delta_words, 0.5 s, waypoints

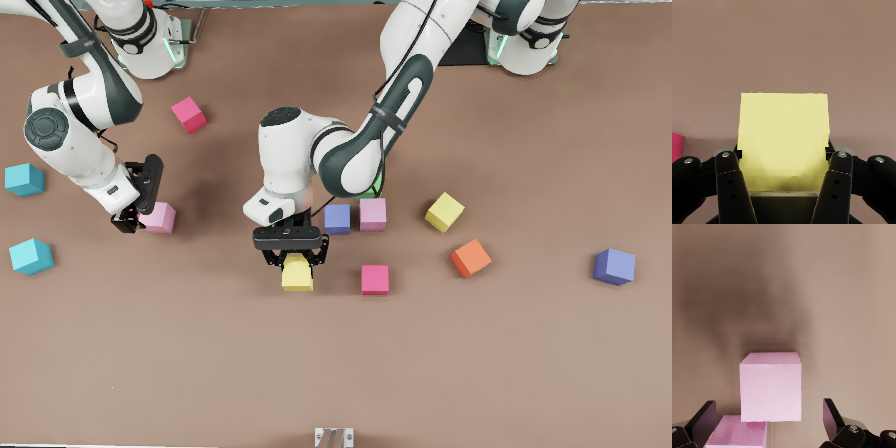R -472 932 367, 1 100 0, -7 0 -100, 88. L -110 909 207, 0 81 -59, -100 0 -1, 54. Camera 1027, -3 94 33, 100 3 0

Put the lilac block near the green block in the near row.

R down 47 near 6 tipaway 0 close 1 L left 4 down 49 near 6 tipaway 0 close 40
